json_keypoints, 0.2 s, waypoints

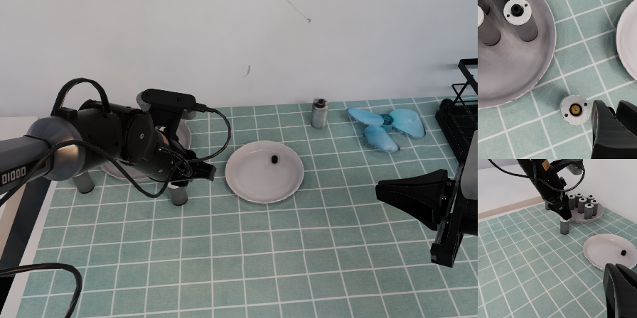R 298 -122 193, 50 81 -32, 85 -53 -1, 0. L 433 142 85, 46 -17 -87, -34 -94 0, 11. Camera 18 36 566, 67 3 -74, -1 -100 -5
{"right": {"points": [238.1, -218.7, 231.7, 289.2, -116.6, 193.4, 306.2, -127.1, 193.3]}, "left": {"points": [378.3, 162.3, 190.0, 428.1, 127.9, 85.3, 438.6, 157.0, 85.2]}}

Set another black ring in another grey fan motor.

{"right": {"points": [237.8, -218.5, 232.4, 288.6, -116.2, 194.3, 305.7, -126.7, 194.0]}, "left": {"points": [383.3, 176.6, 189.2, 435.5, 144.8, 85.2, 444.0, 168.5, 85.2]}}
